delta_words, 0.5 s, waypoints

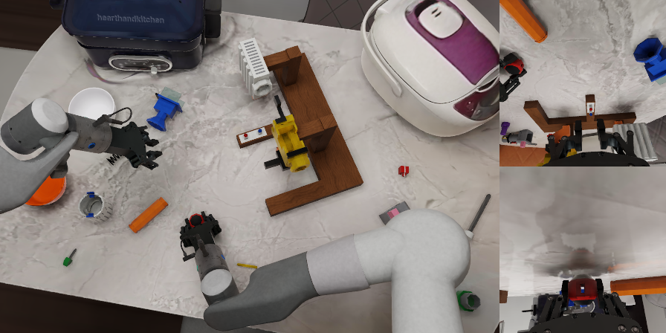R -123 928 166, -29 71 64, -91 0 -41, 33. L -200 778 290, 47 86 17, -33 -1 94, 19. Camera 949, 0 95 31, 100 0 0

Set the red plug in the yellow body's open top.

R right 66 up 47 near 33 tipnear 14 cw 7 tipleft 1 close 33 L right 0 tipaway 0 close 1
